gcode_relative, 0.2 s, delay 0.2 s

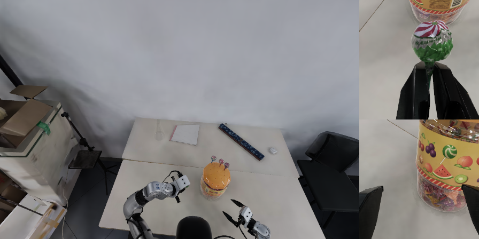R 230 -199 142, 64 74 -20, 77 -64 7, 69. L 289 39 189, 41 -56 -72, -86 -50 -9, 4. Camera -57 64 1064, 69 2 -72, 6 -100 3

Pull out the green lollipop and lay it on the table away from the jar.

T1 G91 G1 X6.9 Y-0.5 Z12.3 A0.7 B-0.3 C-2.4 S59.4
T2 G91 G1 X0.9 Y16.8 Z-12.2 A2.4 B2.1 C0.9 S0.0
